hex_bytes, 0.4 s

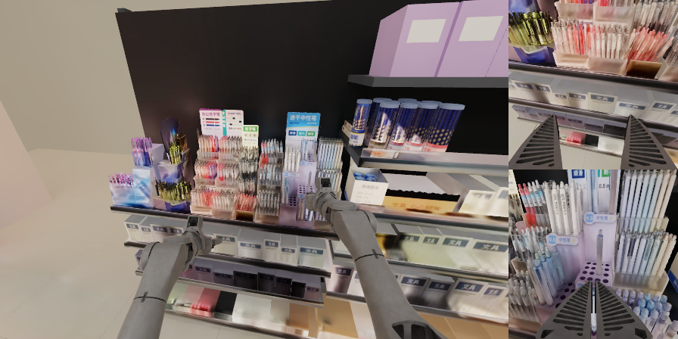R 241 495 766, -1 39 92, 100 0 1, 4. L -204 634 640, 0 64 77, 100 0 0, 119. Base. Camera 678, 0 44 90, 100 1 0

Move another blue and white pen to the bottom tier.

77C818843800809801FF9800800800800800800025800800800
